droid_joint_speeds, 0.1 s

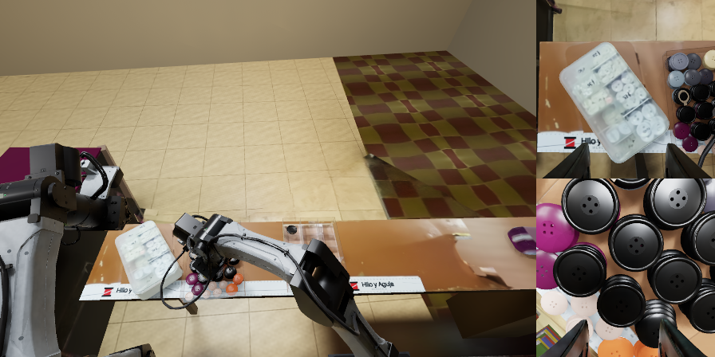R joints 59 129 112 -63 1 5, 252 135 72, 11 14 -98, 81 -59 1, 42. L joints 14 78 98 -83 5 12, 279 327 305, 46 1 -89, 0 -100 -1, 43. Camera -53 -2 815, 65 -3 -76, -3 -100 1

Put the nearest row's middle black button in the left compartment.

[0.00, 0.05, -0.04, 0.06, -0.03, 0.01, 0.57, 0.00, 0.00, 0.00, 0.00, 0.00, 0.00, 0.57]
